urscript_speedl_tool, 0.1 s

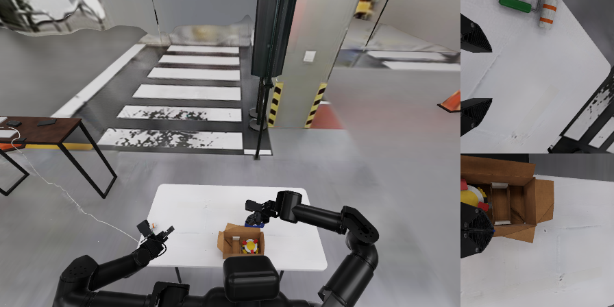R 121 1029 479, -45 88 12, 8 -9 99, 3. L -353 1147 468, 3 76 64, 80 -41 44, 63. Camera 1299, 1 71 70, 100 -2 0

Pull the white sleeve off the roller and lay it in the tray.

speedl(in_tool([-0.052, -0.043, 0.078, 0.03, -0.04, -0.22]), a=5) # right
rq_move(255) # right
speedl(in_tool([0.044, -0.130, 0.061, 0.43, -0.01, 0.18]), a=5) # left
rq_move(118) # left
